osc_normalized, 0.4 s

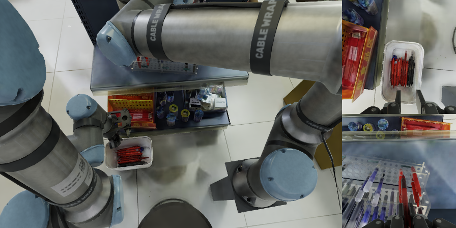R 516 7 748, 31 -2 -95, 6 100 -1, 9. L 263 160 471, 3 -10 -99, -100 -7 -2, 24. Camera -21 -15 1250, 41 -6 -91, -15 -99 0

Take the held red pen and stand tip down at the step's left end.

[-0.007, 0.002, 0.002, 0.000, 0.000, 0.000, 1.00, 0.000, -0.005, 0.004, 0.000, 0.000, 0.000, 0.45]
